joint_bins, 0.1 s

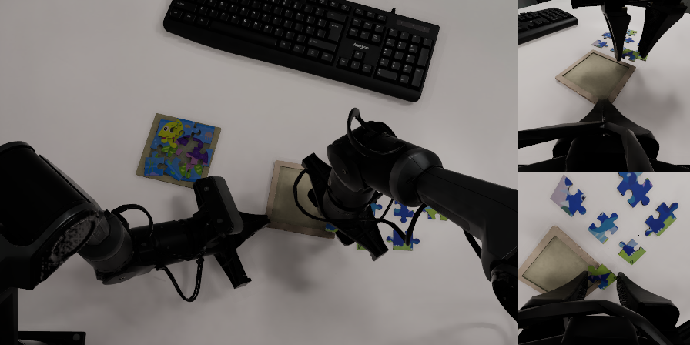R joints 39 106 -54 7 47 87, 218 -107 37, -5 2 -100, -81 -58 3, 40. L joints -41 122 -22 26 -60 -1, 219 4 15, 35 -77 -53, -91 -42 0, 0. Camera 7 -9 852, 33 2 -94, 3 -100 -1

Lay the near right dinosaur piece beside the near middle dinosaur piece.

122 122 137 127 125 121 97 128 129 128 128 128 128 0
